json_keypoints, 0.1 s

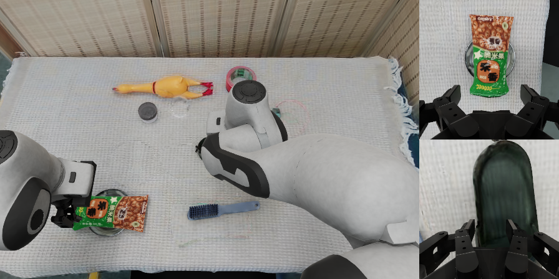R 570 -89 63, 0 0 -100, 100 -5 0, 45. L 376 299 169, 0 0 -100, -100 -5 0, 85. Camera 224 -29 893, 42 2 -91, 6 -100 0
{"right": {"points": [569.7, -89.5, 182.8, 537.3, -87.4, 62.8, 602.2, -90.7, 62.9]}, "left": {"points": [375.5, 298.8, 289.1, 323.3, 296.3, 169.0, 427.9, 301.6, 169.2]}}

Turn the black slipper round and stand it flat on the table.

{"right": {"points": [567.0, -89.6, 244.6, 533.8, -87.5, 124.9, 598.4, -90.5, 124.4]}, "left": {"points": [375.5, 298.9, 289.1, 323.1, 296.3, 169.1, 428.0, 301.6, 169.1]}}
